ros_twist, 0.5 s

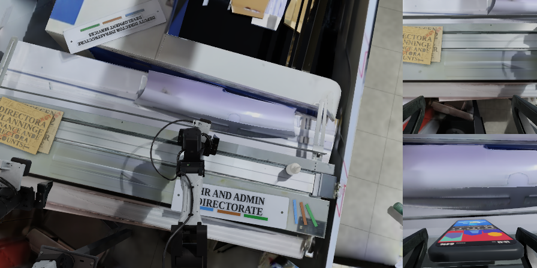R 549 -144 48, 65 -2 -76, -4 -100 -1, 98. L 272 276 325, 49 0 -87, 0 -100 0, 98. Camera 328 -194 1223, 19 4 -98, 20 -98 0

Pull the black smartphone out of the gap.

right_twist: {linear: {x: 0.001, y: -0.001, z: -0.003}, angular: {x: 0.00, y: -0.01, z: 0.00}}
right_gripper: {position: 0.061}
left_twist: {linear: {x: 0.000, y: 0.000, z: 0.000}, angular: {x: 0.00, y: 0.00, z: 0.00}}
left_gripper: {position: 0.098}
